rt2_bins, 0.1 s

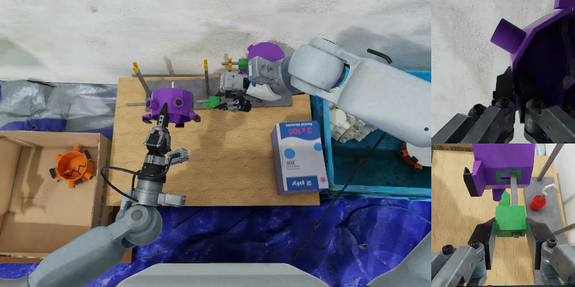R 470 8 460, 12 63 -77, 99 -2 13, 29. L 447 136 484, 97 -17 15, 12 -17 -98, 4. Camera 143 1 1184, 28 1 -96, 0 -100 -2

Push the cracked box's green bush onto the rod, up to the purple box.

0 128 133 127 128 128 128 255 128 128 128 128 128 128 255
